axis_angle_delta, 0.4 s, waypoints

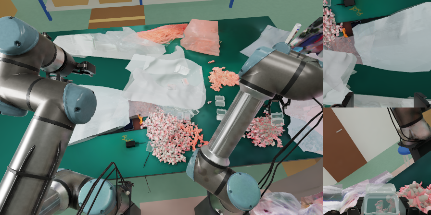R 366 -550 119, -93 8 -37, 26 84 -48, 54. L 373 309 436, 49 0 -87, 2 100 1, 87. Camera -114 24 934, 55 -1 -83, -4 -100 -2

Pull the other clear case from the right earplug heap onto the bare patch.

right position: 2.6 1.6 3.0; rotation: 0.92 -0.08 0.37 31.8; gripper: 1.3
